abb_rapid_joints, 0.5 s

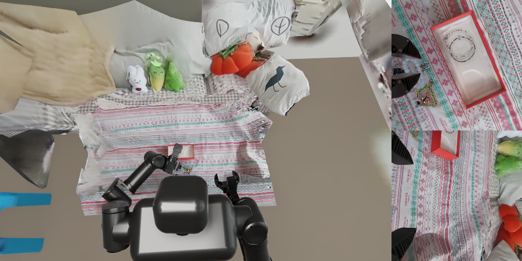R joints 47 -10 2 -117 -5 9 3, 277 -230 165, 83 12 -54, 14 -99 -1, 94. L joints -23 23 -47 -90 79 67 52, 348 70 97, 19 -8 -98, -42 -91 -1, 23. Camera 17 -37 1486, 38 -2 -92, -5 -100 0
T_ROB_R: MoveAbsJ [46.6,-10.4,1.8,-116.6,-5.2,8.6,2.7], vmax, fine, tool0;
T_ROB_R: g_MoveTo 94.4;
T_ROB_L: MoveAbsJ [-23.3,22.7,-47.3,-90.1,78.6,67.4,52.4], vmax, fine, tool0;
T_ROB_L: g_MoveTo 23.4;

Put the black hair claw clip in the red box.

T_ROB_L: MoveAbsJ [-15.9,25.8,-50.8,-92.3,72.7,61.5,48.2], vmax, fine, tool0;
T_ROB_L: g_MoveTo 35.7;
